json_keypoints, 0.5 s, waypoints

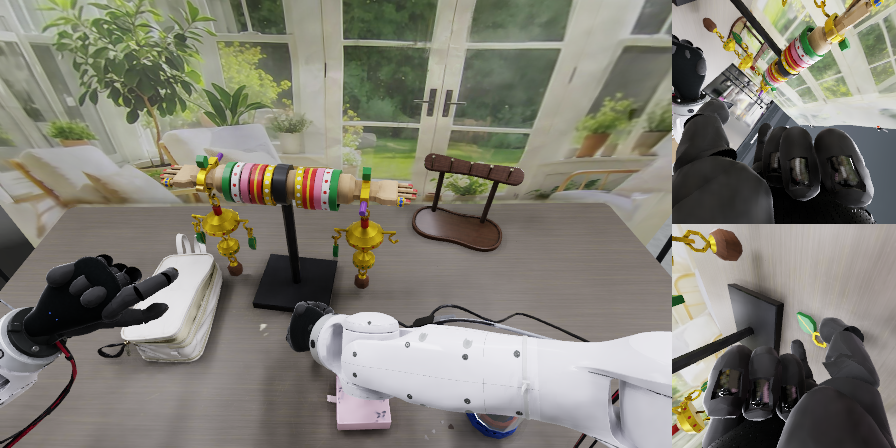R 454 25 47, 27 -21 -94, -62 -79 0, 34, tips -22 -128 207, -9 -166 201, -10 -117 108, 4 -115 106, 15 -113 97. L 395 232 281, 48 -73 -48, 20 -44 87, 48, tips -29 129 200, -12 177 193, -8 129 111, 4 125 96, 20 119 86. Camera 87 -21 690, 73 2 -68, 2 -100 -1
{"right": {"points": [421.2, 50.5, 160.1, 470.3, 46.2, 47.5, 437.1, 4.0, 47.4], "thumb": [-21.6, -128.4, 207.3], "index": [-9.2, -165.9, 201.0], "middle": [-9.6, -117.4, 108.1], "ring": [4.3, -115.4, 106.5], "little": [15.2, -112.7, 96.5]}, "left": {"points": [337.6, 320.2, 338.5, 402.1, 217.0, 310.6, 388.5, 247.5, 250.8], "thumb": [-28.9, 129.3, 200.2], "index": [-12.4, 177.3, 192.8], "middle": [-8.2, 128.7, 110.9], "ring": [4.3, 125.2, 96.4], "little": [20.3, 118.6, 86.3]}}

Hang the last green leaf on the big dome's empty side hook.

{"right": {"points": [447.2, 56.8, 141.1, 495.9, 52.2, 28.5, 464.0, 11.0, 28.4], "thumb": [-21.8, -128.1, 207.4], "index": [-9.4, -166.2, 201.2], "middle": [-9.7, -117.5, 108.0], "little": [15.1, -112.8, 96.4]}, "left": {"points": [337.6, 320.3, 338.6, 402.2, 216.8, 311.5, 388.4, 247.8, 250.4], "thumb": [-28.3, 129.5, 200.1], "index": [-12.0, 176.6, 192.6], "middle": [-8.1, 128.7, 111.0], "ring": [4.3, 125.1, 96.5], "little": [20.2, 118.7, 86.2]}}
